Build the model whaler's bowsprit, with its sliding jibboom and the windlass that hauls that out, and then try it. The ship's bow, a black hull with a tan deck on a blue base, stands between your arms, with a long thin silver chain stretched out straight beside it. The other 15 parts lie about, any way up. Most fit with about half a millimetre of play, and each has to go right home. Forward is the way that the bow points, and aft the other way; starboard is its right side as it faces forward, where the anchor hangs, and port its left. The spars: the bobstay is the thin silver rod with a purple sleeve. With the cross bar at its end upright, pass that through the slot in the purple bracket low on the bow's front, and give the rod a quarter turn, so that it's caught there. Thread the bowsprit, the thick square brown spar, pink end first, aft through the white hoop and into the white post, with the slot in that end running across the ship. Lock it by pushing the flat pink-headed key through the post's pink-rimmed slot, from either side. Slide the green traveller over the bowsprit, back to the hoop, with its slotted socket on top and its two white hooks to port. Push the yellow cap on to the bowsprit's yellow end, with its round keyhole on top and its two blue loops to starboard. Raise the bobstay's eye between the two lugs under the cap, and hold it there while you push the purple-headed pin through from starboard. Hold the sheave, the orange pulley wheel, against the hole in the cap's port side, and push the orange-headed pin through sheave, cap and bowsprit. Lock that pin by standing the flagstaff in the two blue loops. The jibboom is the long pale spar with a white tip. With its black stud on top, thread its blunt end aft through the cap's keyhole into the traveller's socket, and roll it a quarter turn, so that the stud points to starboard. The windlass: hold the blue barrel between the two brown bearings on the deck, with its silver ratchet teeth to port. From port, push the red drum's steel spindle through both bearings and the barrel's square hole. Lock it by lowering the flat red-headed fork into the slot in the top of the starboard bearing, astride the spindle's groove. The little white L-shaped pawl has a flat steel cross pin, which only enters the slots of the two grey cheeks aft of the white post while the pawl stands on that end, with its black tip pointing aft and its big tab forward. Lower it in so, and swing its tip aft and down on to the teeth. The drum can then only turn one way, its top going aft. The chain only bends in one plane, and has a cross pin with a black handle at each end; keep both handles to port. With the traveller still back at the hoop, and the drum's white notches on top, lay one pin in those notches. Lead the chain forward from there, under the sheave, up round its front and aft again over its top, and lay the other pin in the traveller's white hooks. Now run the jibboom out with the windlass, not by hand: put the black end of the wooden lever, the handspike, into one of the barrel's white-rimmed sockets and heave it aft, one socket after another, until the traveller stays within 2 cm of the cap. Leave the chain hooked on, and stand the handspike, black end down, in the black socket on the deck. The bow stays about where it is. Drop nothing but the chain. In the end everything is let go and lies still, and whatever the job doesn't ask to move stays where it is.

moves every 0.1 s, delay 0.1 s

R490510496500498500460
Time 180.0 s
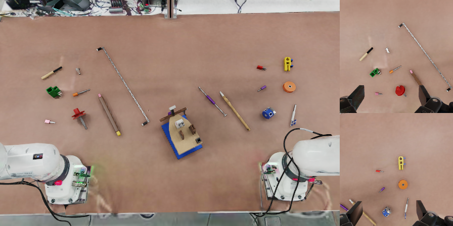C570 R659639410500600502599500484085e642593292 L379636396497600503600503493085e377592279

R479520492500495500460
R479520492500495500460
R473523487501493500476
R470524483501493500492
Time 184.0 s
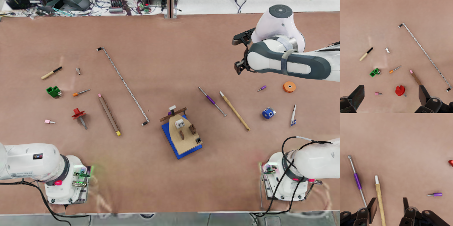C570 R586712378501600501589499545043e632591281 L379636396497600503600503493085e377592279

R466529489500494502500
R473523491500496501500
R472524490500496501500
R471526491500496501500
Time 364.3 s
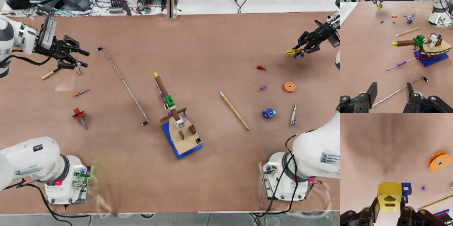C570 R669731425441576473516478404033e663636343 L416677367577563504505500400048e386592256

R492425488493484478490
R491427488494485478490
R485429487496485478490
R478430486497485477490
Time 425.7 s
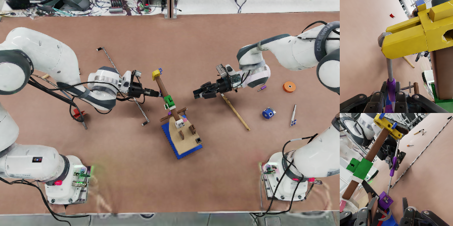C570 R531733357407527475497562579042e623610324 L493735356594535499530417453013e387611318

R543486504507494498500
R547486506508493498500
R539487505506495499500
R541488507507495499500
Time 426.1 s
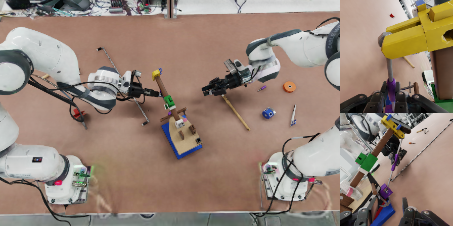C570 R542730360409530471493556583042e627607322 L493735356594535499530417453013e387611318

R543489506507494499500
R547489508508493498500
R538490508507495499500
R539490511507495499500
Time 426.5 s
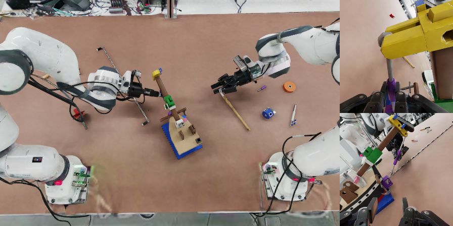C570 R556729363411533468488549586042e631606320 L493735356594535499530417453013e387611317

R541491512508494498500
R546491514508493498500
R537491513507495499500
R539492514507495499500
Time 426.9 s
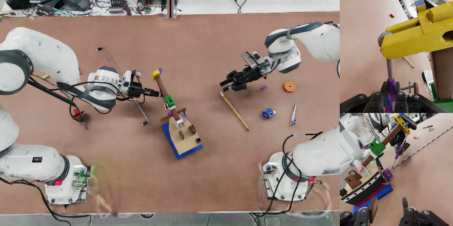C570 R566728366413536466483544588042e634605320 L493735356594535499530417453013e387611317

R541495513507493498500
R546496514508492498500
R537495513506494499500
R539497514507495499500
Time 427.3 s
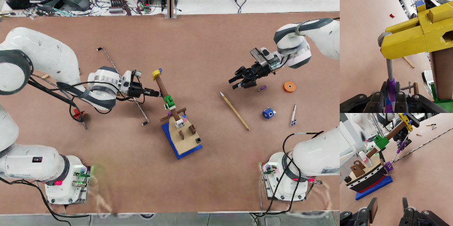C570 R577727369416540463478537590042e637605320 L493735356594535499530417453013e387611317

R542501514507494499500
R547503515508492498500
R538503514506494499500
R539506515506494499500
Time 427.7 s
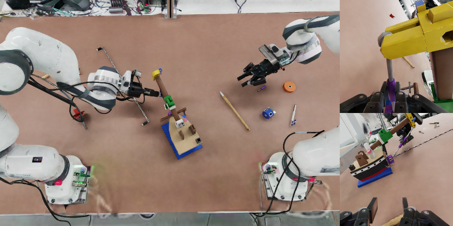C570 R590726373419544462473529592042e641605320 L493735356594535499530417453013e387611317

R542509515506493499500
R547512516506492499500
R538510515505494499500
R540512516505494499500
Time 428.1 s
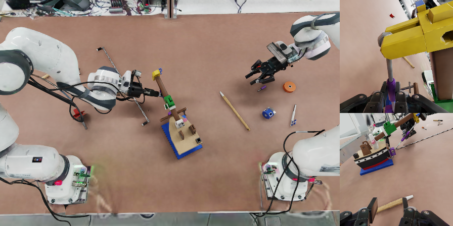C570 R601728376421548461468523592042e643607322 L493735356594535499530417453013e387611317

R542514516506493499500
R546515516507492499500
R538513514505493499500
R540515515505493499500
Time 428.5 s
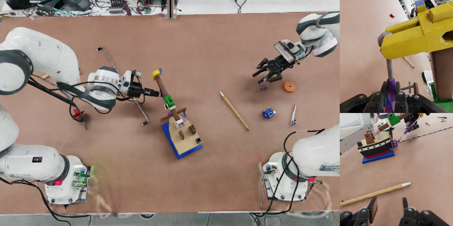C570 R610731379424551460463517592042e646609325 L493735356594535499530417453013e387611317

R542518515505493499500
R546520516506492499500
R538517514505494499500
R539518514505494499500
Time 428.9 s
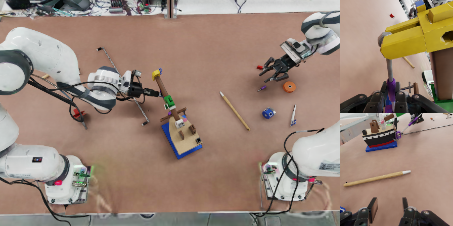C570 R621735383427555459458511590042e649613329 L493735356594535499530417453013e387611317

R541520514506493499500
R543521514506492498500
R538518513505493498500
R534517512504494499500e522518511
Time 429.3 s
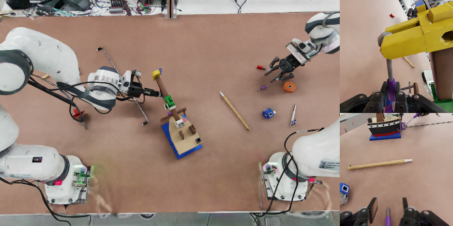C570 R631740386430558459453505588042e652617332 L493735356594535499530417453013e387611317

R530515511503495499500e522517508
R526512511503496499500
R523511511503497499500
R520510510503497499500
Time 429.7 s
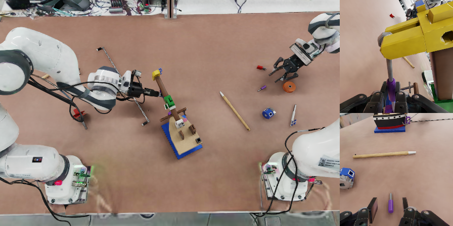C570 R638743388432560458449502586042e656620334 L493735356594535499530417453013e387611317

R516510509503497499500e517510503
R515510508502497499500e518510502
R515509509502498499500
R516509509
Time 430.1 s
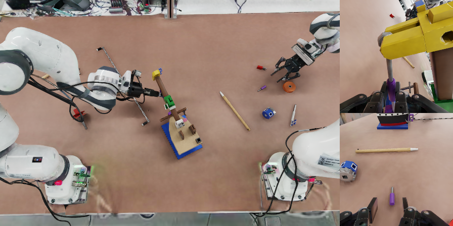C570 R641745389433561457447500585042e659622335 L493735356594535499530417453013e387611317

R515509509502499498500
R512508508
R509507507e512507501
R507507506e512506500
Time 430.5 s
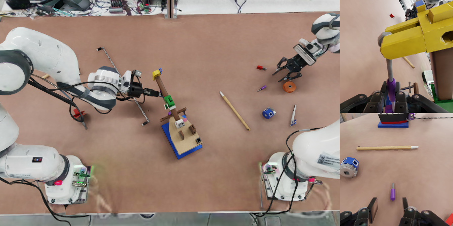C570 R643746390433561458446499584042e662623335 L493735356594535499530417453013e387611317

R507506506
R507506506
R508506506
R506505506
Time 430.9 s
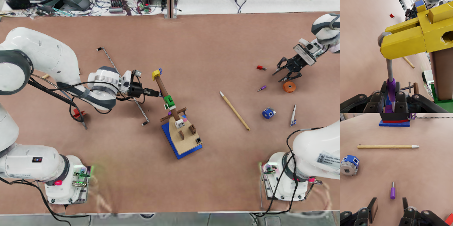C570 R644746390434562458445498584042e663623334 L493735356594535499530417453013e387611317

R503503505
R501502503
hold
hold
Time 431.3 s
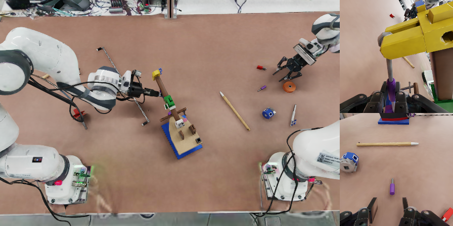C570 R645747391434562458446499584042e664624335 L493735356594535499530417453013e387611317

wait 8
R490508493
R482516488499499500500
R477522484
R475523482e503502500
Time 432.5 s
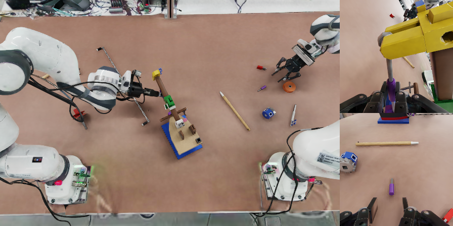C570 R643749391434562458446499584042e664625335 L493735356594535499530417453013e387611317

R477521484e506502499
R481517486
R488510489
R492508490
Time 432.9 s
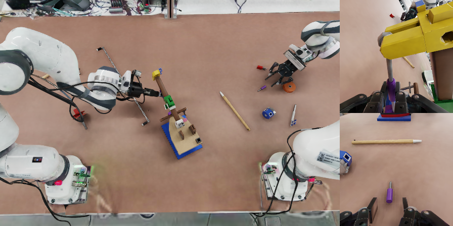C570 R637755387435562457444500583042e665625335 L493735356594535499530417453013e387611317

R493507490e510500496
R492508490e512501495
R492506491
R492507491
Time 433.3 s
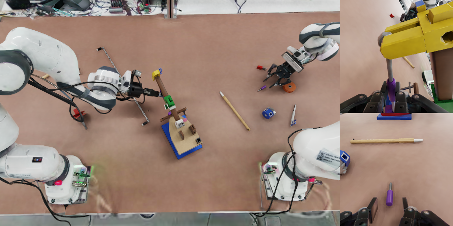C570 R635757386435563457444500583042e666625335 L493735356594535499530417453013e387611317

R493508491
R493507492
R493507492e511503497
R493506492e513503496
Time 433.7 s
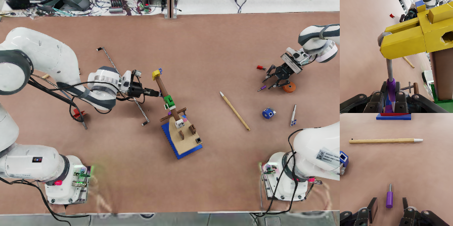C570 R634758385435562457445500583042e668626334 L493735356594535499530417453013e387611317

R494505493
R496504493
R497504493
R497504494
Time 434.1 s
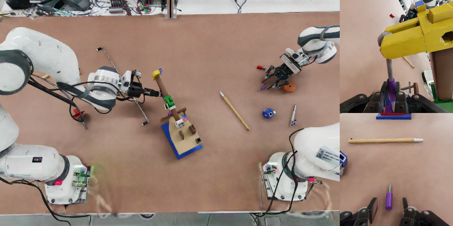C570 R633758385435562457445500583042e671626334 L493735356594535499530417453013e387611317

R496504494
R496503495
R498502496
R500501498
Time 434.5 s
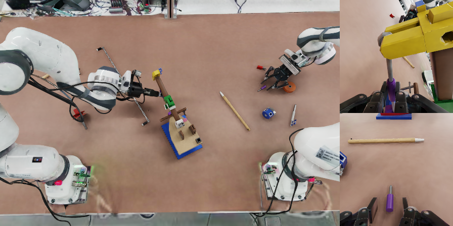C570 R632759383435562457445500583042e671626333 L493735356594535499530417453013e387611317

hold
hold
hold
hold
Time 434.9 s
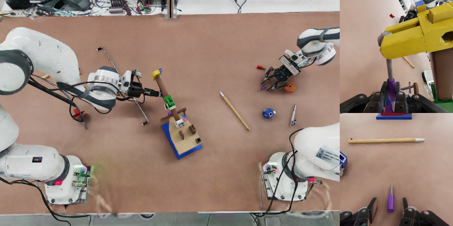C570 R633759383434562457445500584042e671626333 L493735356594535499530417453013e387611317

hold
hold
R500499500500500501460
R500500500500500501460
R500500500500500501460
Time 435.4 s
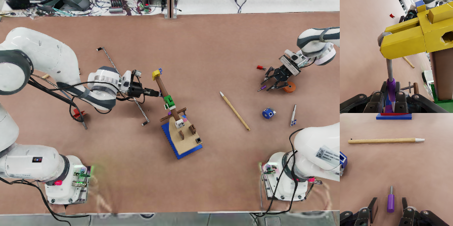C570 R633759383434562457445500584032e671626333 L493735356594535499530417453013e387611317

R500500500500500501476
R500499500500500501489
R500499500500500501489
R500499500500500501490
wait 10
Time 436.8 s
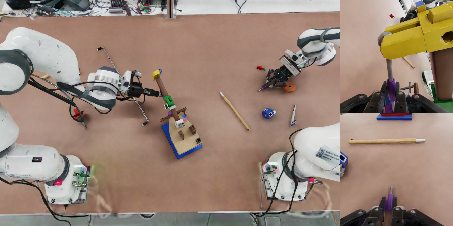C570 R633759383434561457445500584011e671627333 L493735356594535499530417453013e387611317

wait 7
R498483501
R498466501
R485461500
R474461499500501499490
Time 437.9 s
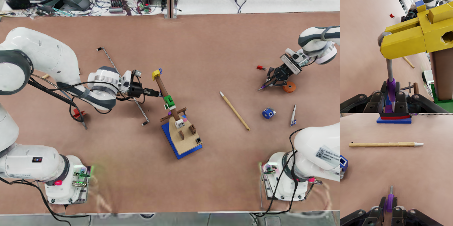C570 R631754384432559457445498583011e671625332 L493735356594535499530417453013e387611317

R464465496e486473483
R456475491498501497490e485476486
R453482488497502497490
R454489489498502497490
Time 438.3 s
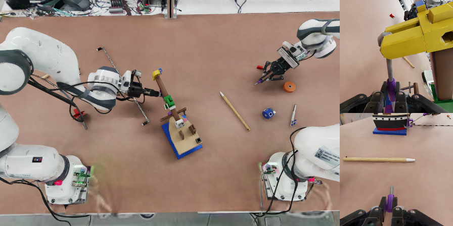C570 R620745386431558456444497583011e669621330 L493735356594535499530417453013e387611317

R467495489498503496490
R468495490499503496490
R465494491499503495490
R460492492499502495490
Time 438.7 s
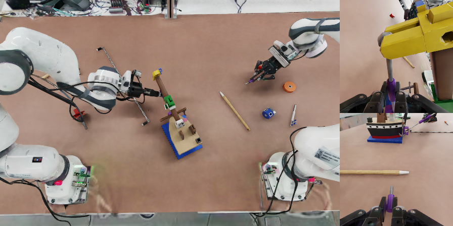C570 R607742385429555456445497584011e666620330 L493735356594535499530417453013e387611317

R468494492499502494490
R466494492499502494490
R464493492499502494490
R460492491499502495490
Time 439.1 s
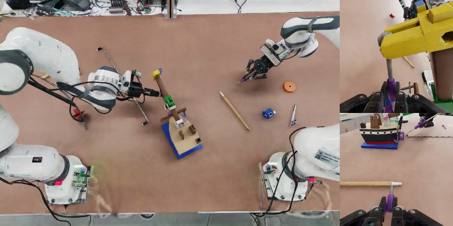C570 R596740384429554455445497584011e663619331 L493735356594535499530417453013e387611317

R469494491500502494490
R468494491500502494490
R467492492500503494490
R462490492499503495490
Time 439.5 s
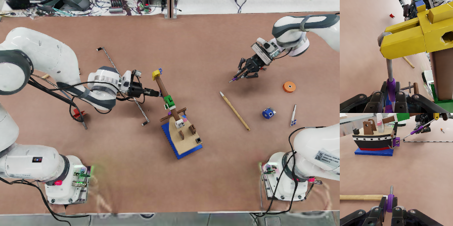C570 R584737384428553455445497584011e659618331 L493735356594535499530417453013e387611317

R470493492499502494490
R469494491500502494490
R466493492500502495490
R462491493500503495490
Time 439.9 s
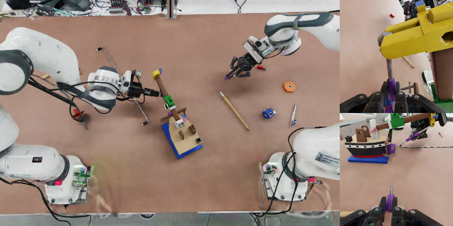C570 R573733383428552455445497584011e655617331 L493735356594535499530417453013e387611317

R470494493500503494490
R469494493500502494490
R467493494499502495490
R462491495499503495490
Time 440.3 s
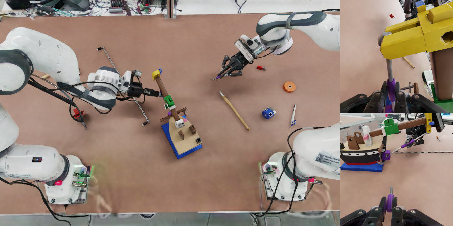C570 R561730382427551455446498584011e652616332 L493735356594535499530417453013e387611317

R470493497500503495490
R467493499500503495490
R465492500500502495490
R460490501500503496490
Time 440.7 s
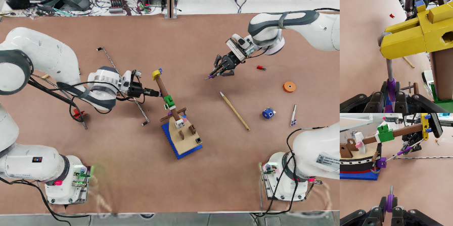C570 R551727381427551454446498584011e648616332 L493735356594535499530417453013e387611317

R466493501500502496490
R464494501500503496490
R461495502499503497490
R456494503499503498490
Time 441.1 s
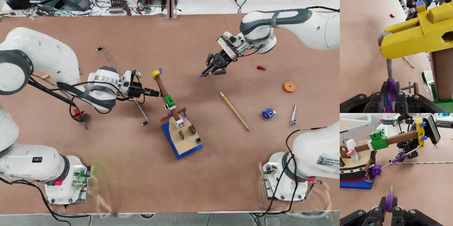C570 R540723380427551455446499584011e644616332 L493735356594535499530417453013e387611317

R464497503499503498490
R461499505499503498490
R458500506499503498490
R452500508498503499490
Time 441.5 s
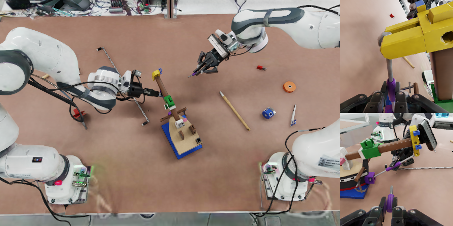C570 R529720380427551455447499585011e640617333 L493735356594535499530417453013e387611317

R459501507498503499490
R457502508498503499490
R456503509498503499490
R454503510499503499490
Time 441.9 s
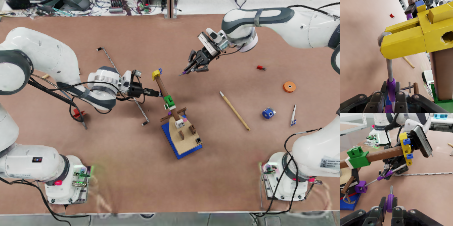C570 R516717381426550455448499585011e634620337 L493735356594535499530417453013e387611317

R460505508
R463506504
R469507501499502498490
R473508500
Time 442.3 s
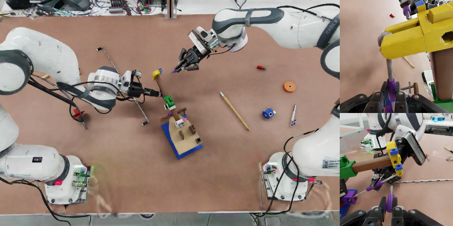C570 R505716382425548455448499586011e630624339 L493735356594535499530417453013e387611317

R476508500
R479508500
R485508500500501497490
R487508499500501497490
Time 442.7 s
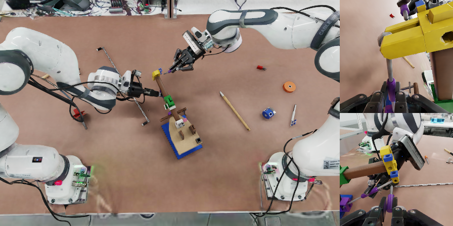C570 R500716381424547455449500586011e627626340 L493735356594535499530417453013e387611317

R488509499500501497490
R488509498501502497490
R487509497501502497490
R486508496501502497490
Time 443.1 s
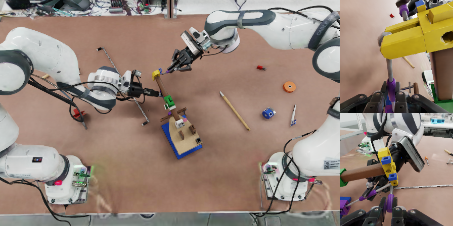C570 R498716381424547455449499586011e626627340 L493735356594535499530417453013e387611317

R488507496500501497490
R490507497500501497490
R492507499500502497490
R494507500500502497490
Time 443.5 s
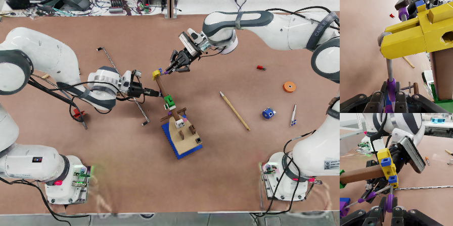C570 R496716379425547455448499586011e625627340 L493735356594535499530417453013e387611317

R494507500500502497490
R494507500500502497490
R495506499
R497505499
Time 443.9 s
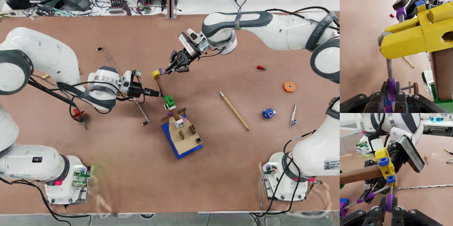C570 R495717380424548456450500587011e625627340 L493735356594535499530417453013e387611317

R499504500
R502502501
R502501501
R502501501
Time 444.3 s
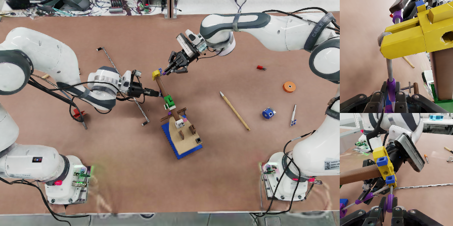C570 R494718379425549456450501587011e624627340 L493735356594535499530417453013e387611317

R502501501
hold
hold
hold
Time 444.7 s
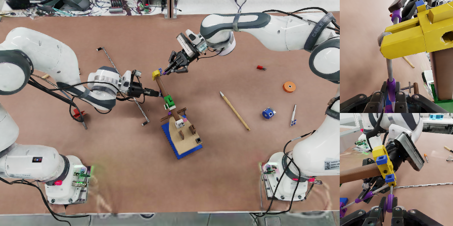C570 R494718380425550456450500587011e624628340 L493735356594535499530417453013e387611317

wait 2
R500500499500499499490 L500499500502501500490
R499500499500498498490 L499498500505501501490
R497500498 L499498500505501501490
R495499497 L499498500504501501490
R494500496
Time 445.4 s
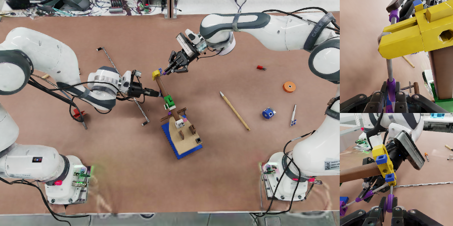C570 R494718380426551456449501586011e624628340 L493735356594535499530418451013e387611317

R494500496
R494501496
R494501497
R495500497
